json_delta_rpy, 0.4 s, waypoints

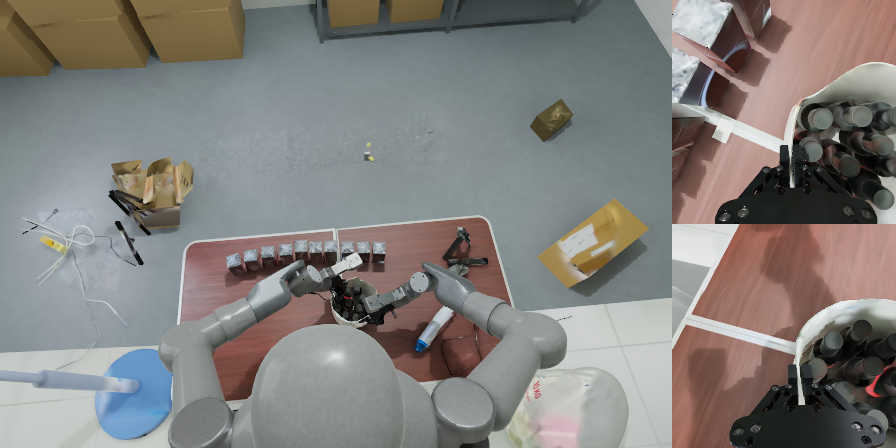R 296 -101 109, -24 73 -64, 95 31 0, 5. L 420 -50 109, 21 -45 -87, -91 -42 0, 3. Camera 51 -24 1369, 43 -1 -90, -7 -100 -2

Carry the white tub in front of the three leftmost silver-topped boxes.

{"right": {"position": {"x": 0.8, "y": -0.2, "z": 5.9}, "rotation": {"roll": -0.2, "pitch": -0.2, "yaw": -0.2}, "grip": 0.00}, "left": {"position": {"x": -0.5, "y": -0.1, "z": 5.9}, "rotation": {"roll": 0.0, "pitch": 0.0, "yaw": -0.2}, "grip": 0.00}}
